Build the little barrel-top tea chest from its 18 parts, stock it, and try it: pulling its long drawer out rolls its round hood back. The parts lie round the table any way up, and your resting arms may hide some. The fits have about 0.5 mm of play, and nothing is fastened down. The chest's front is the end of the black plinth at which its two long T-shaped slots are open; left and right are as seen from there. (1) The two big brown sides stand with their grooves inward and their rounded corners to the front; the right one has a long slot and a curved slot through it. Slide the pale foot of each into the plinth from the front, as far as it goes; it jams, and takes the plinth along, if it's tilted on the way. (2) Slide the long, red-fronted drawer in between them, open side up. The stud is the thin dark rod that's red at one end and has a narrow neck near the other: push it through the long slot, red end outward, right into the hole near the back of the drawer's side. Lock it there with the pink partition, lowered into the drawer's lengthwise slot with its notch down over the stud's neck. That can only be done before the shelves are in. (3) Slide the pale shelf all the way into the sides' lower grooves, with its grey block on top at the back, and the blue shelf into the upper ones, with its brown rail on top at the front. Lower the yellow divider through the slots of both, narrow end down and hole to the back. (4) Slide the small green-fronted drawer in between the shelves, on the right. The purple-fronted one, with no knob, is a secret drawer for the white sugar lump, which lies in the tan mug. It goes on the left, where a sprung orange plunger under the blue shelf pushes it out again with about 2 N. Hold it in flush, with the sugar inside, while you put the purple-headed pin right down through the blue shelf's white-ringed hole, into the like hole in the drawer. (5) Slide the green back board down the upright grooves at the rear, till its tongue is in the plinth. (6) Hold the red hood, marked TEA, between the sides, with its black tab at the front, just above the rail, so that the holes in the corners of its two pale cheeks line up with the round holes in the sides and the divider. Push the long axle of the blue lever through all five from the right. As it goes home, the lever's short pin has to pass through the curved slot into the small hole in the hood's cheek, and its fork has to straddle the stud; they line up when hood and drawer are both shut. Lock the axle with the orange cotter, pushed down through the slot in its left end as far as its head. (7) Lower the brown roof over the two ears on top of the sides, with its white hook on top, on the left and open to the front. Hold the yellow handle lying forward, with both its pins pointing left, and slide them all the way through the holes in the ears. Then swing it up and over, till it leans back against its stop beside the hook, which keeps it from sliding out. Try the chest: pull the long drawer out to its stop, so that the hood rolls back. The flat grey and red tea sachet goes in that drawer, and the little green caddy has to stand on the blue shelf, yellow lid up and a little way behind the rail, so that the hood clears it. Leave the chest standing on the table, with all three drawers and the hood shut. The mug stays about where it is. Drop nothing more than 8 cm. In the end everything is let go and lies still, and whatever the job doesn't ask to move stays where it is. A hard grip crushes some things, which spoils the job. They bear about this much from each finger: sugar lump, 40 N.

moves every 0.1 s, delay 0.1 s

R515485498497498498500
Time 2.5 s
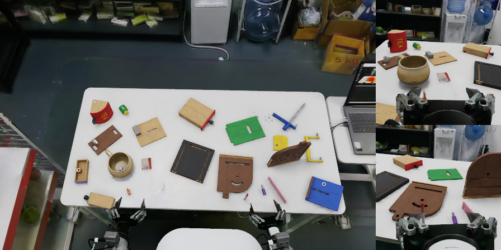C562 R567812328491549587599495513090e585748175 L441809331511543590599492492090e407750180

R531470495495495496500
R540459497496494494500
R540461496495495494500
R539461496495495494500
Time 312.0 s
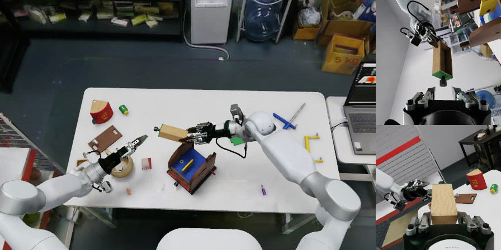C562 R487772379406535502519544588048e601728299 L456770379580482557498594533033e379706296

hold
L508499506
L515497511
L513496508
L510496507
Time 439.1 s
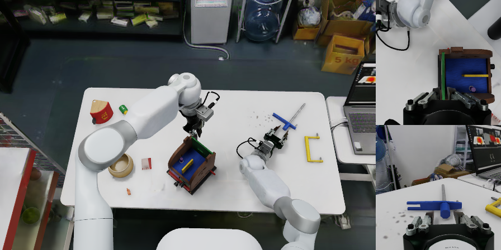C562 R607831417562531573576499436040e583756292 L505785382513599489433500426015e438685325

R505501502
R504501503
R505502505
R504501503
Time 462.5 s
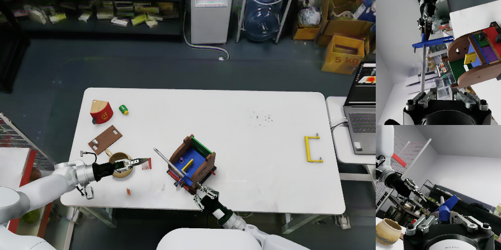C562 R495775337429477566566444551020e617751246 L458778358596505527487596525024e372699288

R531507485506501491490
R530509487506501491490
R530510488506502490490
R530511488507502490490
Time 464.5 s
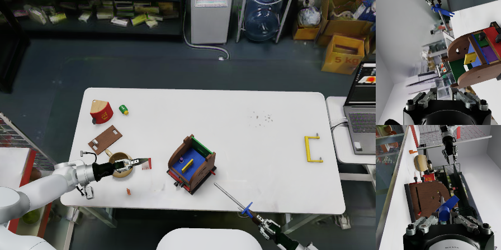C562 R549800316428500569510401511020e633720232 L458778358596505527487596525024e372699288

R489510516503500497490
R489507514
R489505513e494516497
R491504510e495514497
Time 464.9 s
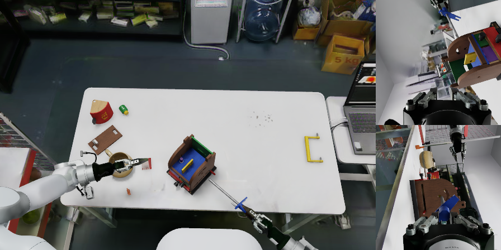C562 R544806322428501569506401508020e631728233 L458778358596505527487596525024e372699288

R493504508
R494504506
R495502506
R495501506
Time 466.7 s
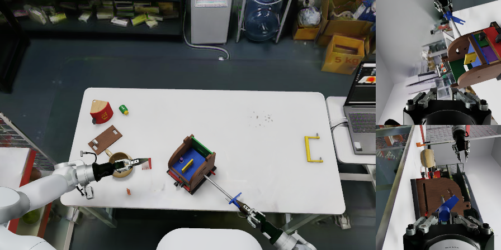C562 R540808326428501569506401508020e628734233 L457779359596507528485596525024e372699288

L479508516503496509500
L479509516503495510500
L476513518504494513500
L480509514503495509500
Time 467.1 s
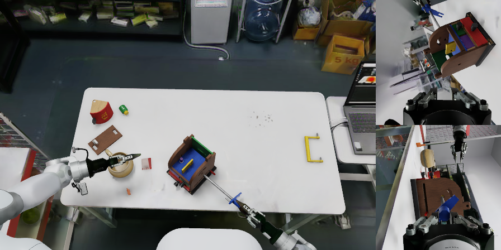C562 R540808326428501569506401508020e628734233 L448784366591521536469591528024e371696286

L481508515503496509500
L476513519503495513500
L479508516503495510500
L480508515503495509500
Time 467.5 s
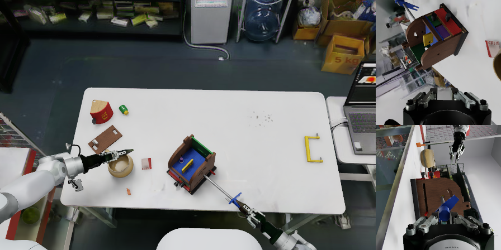C562 R540808326428501569506400508020e628734233 L438788374583533544452582529024e369694283

L476513517503494512500
L481509515503496510500
L481508515503496510500
L476513518503494512500
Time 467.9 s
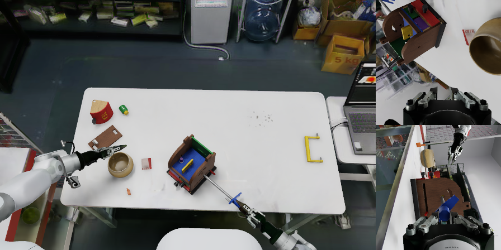C562 R540808326428501569506400508020e628734233 L430793379575542551439574529024e369692282

L481509515503496509500
L481510514503496510500
L476513519503494513500
L483509515502496509500
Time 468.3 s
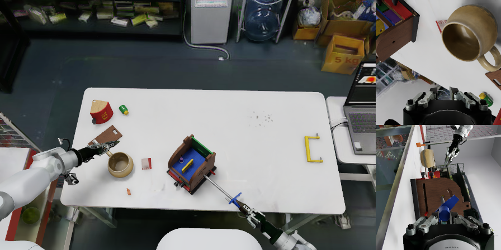C562 R540808326428501569506400508020e628734233 L421798386563551559426561527024e369691283

L483509515503496509500
L475513518504494513500
L482512512502496510500
L483511513502496509500
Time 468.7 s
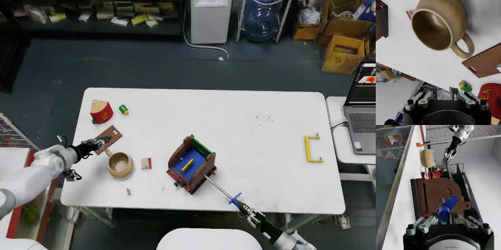C562 R540808326428501569506400508020e628734233 L411802394549557566415547524024e371691285

L476514518503495512500
L481513513502496510500
L481513513502496510500
L476515516503495512500
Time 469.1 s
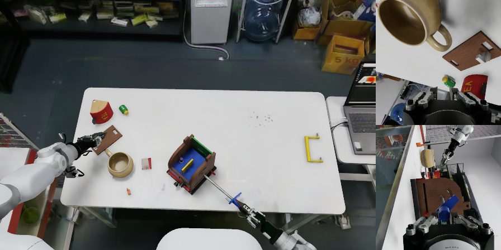C562 R540808326428501569506400508020e628734233 L403806400537560571408534520024e373691289

L482513513502496510500
L483513512501496510500
L480513514502495511500
L482512513502496510500
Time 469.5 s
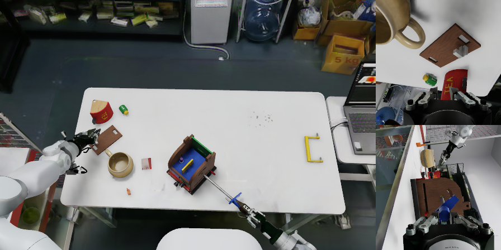C562 R540808326428501569506400508020e628734233 L393810408520561577402516513024e376693294

L491509506501498505500
L492508505501498504500
L490508506501498505500
L492507507501498505500
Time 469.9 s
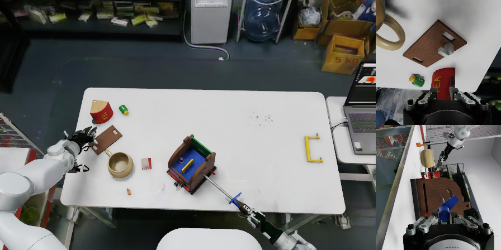C562 R540808326428501569506400508020e628734233 L389813411513561578401508510024e379695297

L493506505501498504500
L495506503500499503500
L495505503500499503500
L495505504501499503500
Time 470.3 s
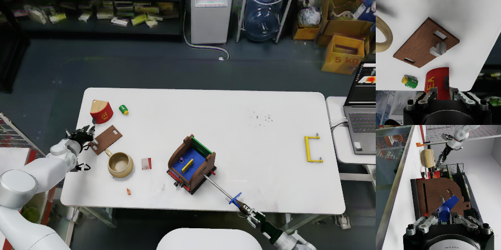C562 R540808326428501569506400508020e628734233 L386814414508560580400503508024e381697299

L496505503501499503500
L495505502500498503500
L498503501
L501503500
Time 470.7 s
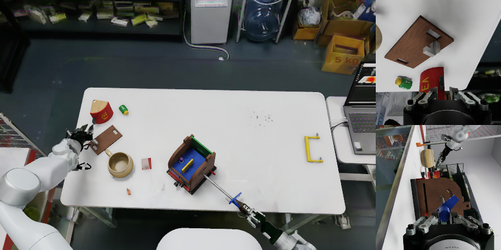C562 R540808326428501569506400508020e628734233 L384815415504559580400499506024e382697300

L501503499
L501502499
L501502499
L501502499
L501502499
hold
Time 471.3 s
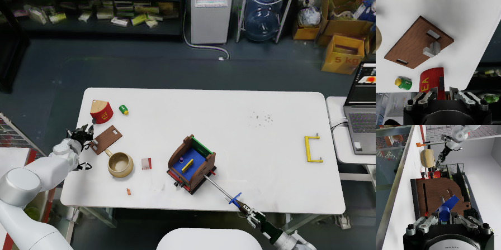C562 R540808326428501569506400508020e628734233 L384816415504560580400499506024e383698301

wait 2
L501506507
L502511513
L503511515
L501508513
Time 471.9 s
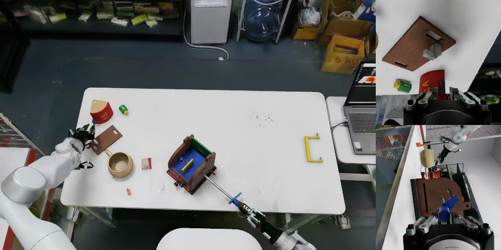C562 R540808326428501569506400508020e628734233 L385820418504560580400499506024e385701303

L500506511
L500503507
L501502506
L501503506
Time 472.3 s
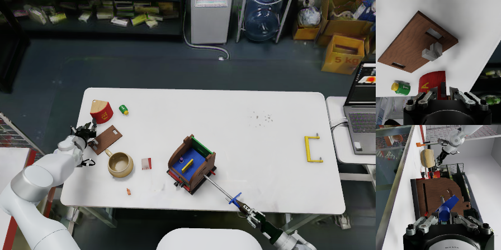C562 R540808326428501569506400508020e628734233 L385822421504560580400499506024e388705305

L502503506e508502507
L501503506500500499500e509502508
L500503506
L498502505
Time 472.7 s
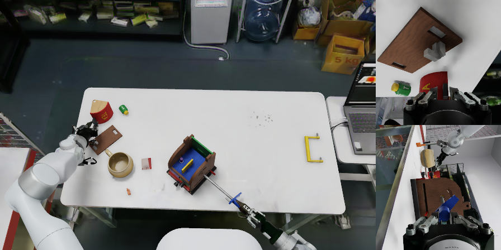C562 R540808326428501569506400508020e628734233 L386823423504560580400500506024e391706307

L499502502
hold
L501499501500500500476
L501499501500500500476
